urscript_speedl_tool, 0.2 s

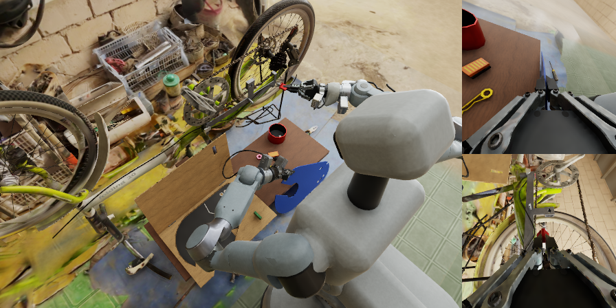R 214 851 870, -99 1 17, -1 -100 0, 7. L 286 1202 685, 73 55 40, 64 -35 -68, 3. Camera 1436, 0 84 55, 100 0 0

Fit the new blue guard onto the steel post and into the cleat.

speedl(in_tool([0.000, 0.000, 0.000, 0.00, 0.00, 0.00]), a=5) # right
rq_move(255) # right
speedl(in_tool([0.152, 0.132, -0.106, 0.00, -0.01, -0.01]), a=5) # left
rq_move(255) # left
